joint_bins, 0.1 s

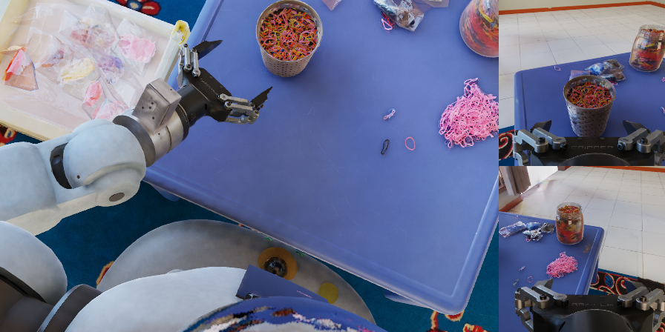R joints -110 77 72 137 18 -34 -39, 303 -330 584, 79 21 -58, 26 -96 0, 104. L joints 84 -37 -7 -128 -43 17 -25, 387 166 496, 79 -28 -55, -34 -94 0, 103. Camera 113 39 1391, 15 7 -99, 41 -91 0

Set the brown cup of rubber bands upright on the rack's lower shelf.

128 128 128 128 128 128 128 255 127 128 128 128 128 129 128 255
